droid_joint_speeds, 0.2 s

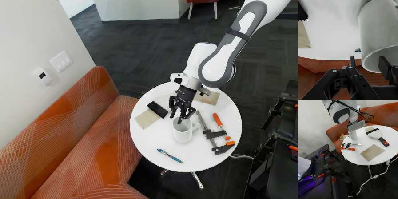R joints -41 54 47 -125 -5 172 -77, 578 181 123, 16 56 -82, -95 31 2, 44. Camera 354 528 718, 50 -48 -72, -82 -54 -20

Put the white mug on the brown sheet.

[0.03, 0.06, -0.04, 0.03, -0.01, 0.03, -0.02, 0.51]
